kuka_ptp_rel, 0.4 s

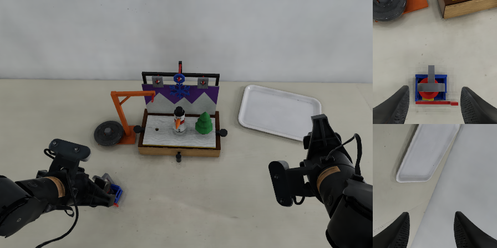R joints 31 69 -40 -65 43 -28, 325 -265 236, 78 -27 -57, 63 32 71, 43. L joints -25 76 -34 10 22 -15, 277 194 126, 48 -15 -87, -29 -96 0, 51. Camera 91 -20 628, 58 2 -81, 4 -100 0

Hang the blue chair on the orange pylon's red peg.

R: GRIP(43.5)
L: PTP_REL {A1 -0.15, A2 1.84, A3 0.27, A4 1.28, A5 -2.04, A6 -1.45}
